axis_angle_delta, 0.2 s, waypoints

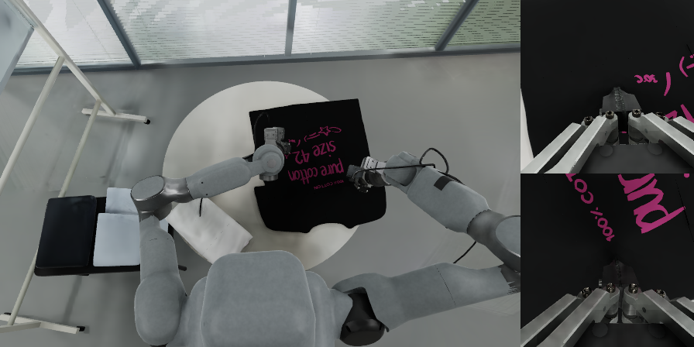R 417 -353 15, 24 18 -95, 92 -37 16, 0. L 585 -106 15, 54 -21 -82, -15 -98 15, 0. Camera 49 -16 1133, 35 0 -94, -5 -100 -2

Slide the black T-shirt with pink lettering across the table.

right position: -0.2 0.0 0.0; rotation: 0.73 -0.57 0.38 0.1
left position: -0.2 0.0 -0.1; rotation: -0.49 0.04 -0.87 0.1
